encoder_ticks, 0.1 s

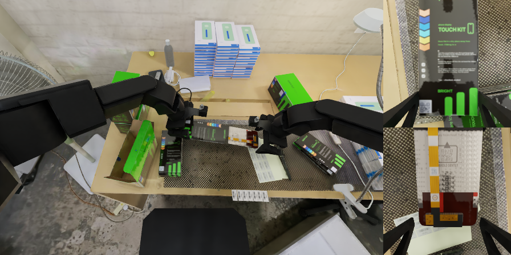R joints -42 48 74 -83 -39 39 38, 481 -224 92, 6 33 -94, 99 -17 0, 89. L joints 52 -22 -80 68 37 -48 -39, 524 29 106, -6 -41 -91, -99 17 -1, 78. Torso joints 12. Base. Camera 217 23 647, 50 -1 -87, 0 -100 1
1574,2594,2894,1107,1609,2488,2479,89,2637,1802,1138,2823,2474,1501,1605,78,12,0,0,2048

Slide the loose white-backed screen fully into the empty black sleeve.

1579,2607,2892,1117,1623,2496,2445,90,2637,1802,1138,2823,2474,1501,1605,60,12,0,0,2048
